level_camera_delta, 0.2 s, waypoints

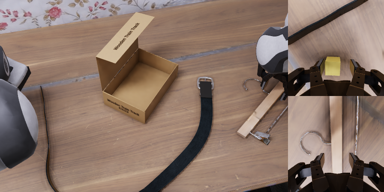R 373 811 632, 0 100 -1, 74 -1 -67, 51. L -377 842 581, 2 100 -2, -23 -2 -97, 51. Camera 871, 0 80 60, 100 0 0

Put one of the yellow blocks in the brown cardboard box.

R500500500500500500499 L494506510503502502459
